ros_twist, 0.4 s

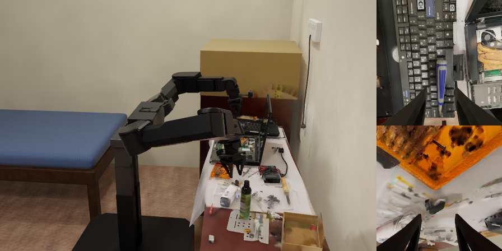R 516 -135 41, 20 -25 -95, 78 62 0, 46. L 523 441 130, 28 -1 -96, -15 -99 -4, 37. Base. Camera 501 -1645 807, -12 93 -34, 99 12 0

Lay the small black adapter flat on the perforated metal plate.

right_twist: {linear: {x: -0.004, y: -0.006, z: -0.003}, angular: {x: -0.01, y: -0.01, z: 0.01}}
right_gripper: {position: 0.047}
left_twist: {linear: {x: 0.000, y: 0.000, z: 0.000}, angular: {x: 0.00, y: 0.00, z: 0.00}}
left_gripper: {position: 0.038}
cmd_vel: {linear: {x: 0.000, y: 0.000}, angular: {z: 0.000}}
